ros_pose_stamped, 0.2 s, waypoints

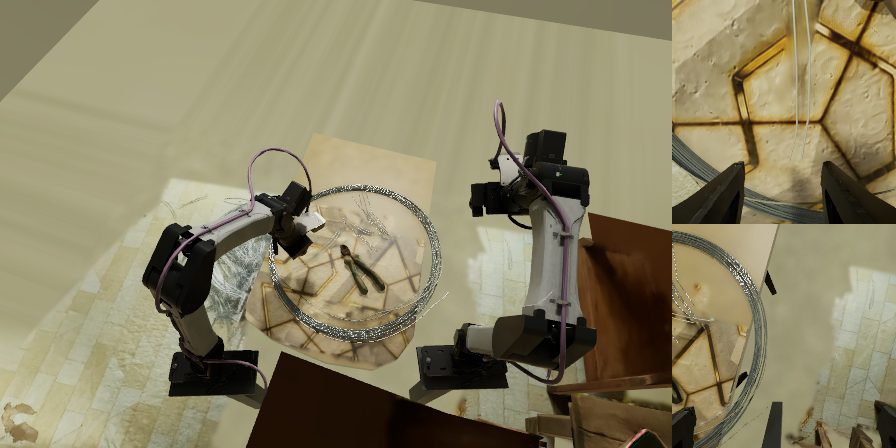R 277 -357 317, 47 1 -88, 0 -100 -1, 90. L 299 103 93, 14 -14 -98, -76 -65 -2, 40. Camera -178 -7 983, 53 0 -85, -2 -100 -2
right_pose: {position: {x: 0.2774, y: -0.3568, z: 0.3166}, orientation: {x: -0.970, y: 0.000, z: -0.242, w: 0.003}}
right_gripper: {position: 0.0896}
left_pose: {position: {x: 0.2993, y: 0.1030, z: 0.0930}, orientation: {x: 0.904, y: -0.416, z: 0.096, w: 0.036}}
left_gripper: {position: 0.0396}

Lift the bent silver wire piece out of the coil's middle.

left_pose: {position: {x: 0.2977, y: 0.0943, z: 0.0818}, orientation: {x: 0.895, y: -0.435, z: 0.086, w: 0.044}}
left_gripper: {position: 0.0395}
